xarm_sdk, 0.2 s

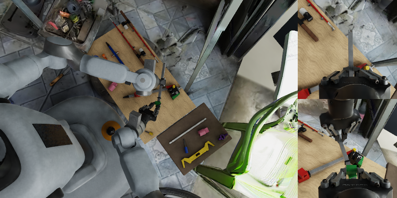R 450 -24 260, 75 23 -62, 46 -85 24, 24. L 533 57 250, 38 3 -92, 69 -68 26, 12. Camera 279 -181 1424, 13 17 -98, 81 -58 0
right.set_servo_cartesian([449.7, -23.7, 259.9, 158.7, -48.2, 44.5])
right.set_gripper_position(203)
left.set_servo_cartesian([533.2, 56.8, 250.2, 164.3, -16.3, 49.8])
left.set_gripper_position(99)

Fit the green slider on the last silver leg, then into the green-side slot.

right.set_servo_cartesian([457.4, -16.3, 260.9, 158.6, -48.4, 44.5])
right.set_gripper_position(0)
left.set_servo_cartesian([533.0, 57.0, 249.9, 164.3, -16.2, 49.7])
left.set_gripper_position(0)
